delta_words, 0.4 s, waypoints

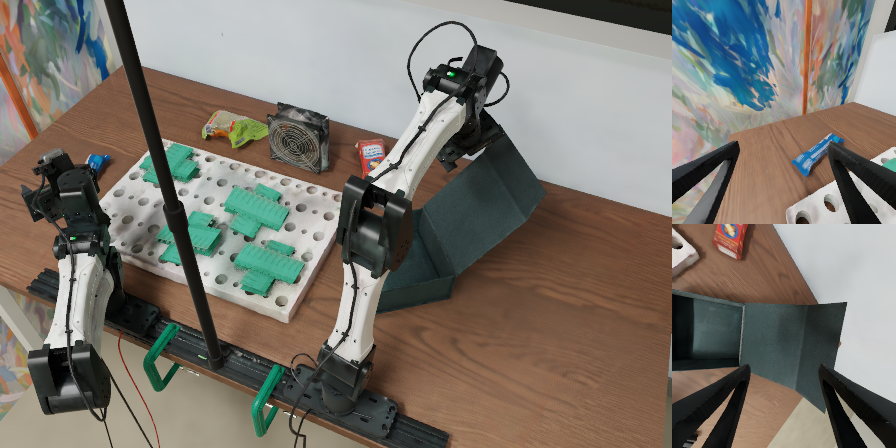R 249 734 833, 28 87 41, 83 -44 35, 70. L -574 843 869, -71 6 70, 70 6 71, 91. Camera 1050, 1 75 67, 100 -1 0

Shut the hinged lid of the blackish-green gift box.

R right 70 up 10 near 10 tipaway 3 cw 5 tipright 4 close 1 L right 0 tipaway 0 open 1
